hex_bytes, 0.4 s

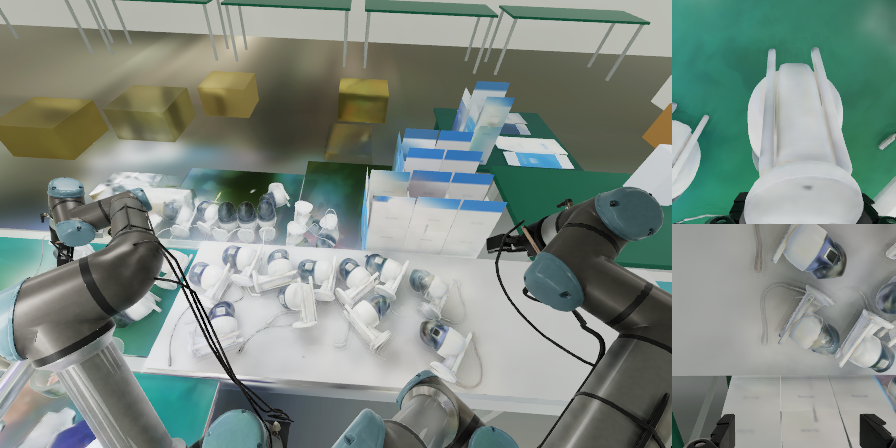R 418 555 456, 1 87 49, -100 -1 6, 87. L -845 828 598, -42 89 -17, 36 0 -93, 72. Camera 1098, 2 72 69, 100 -3 0

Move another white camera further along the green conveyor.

80080080080080080000444B665A8496C793AABA1F
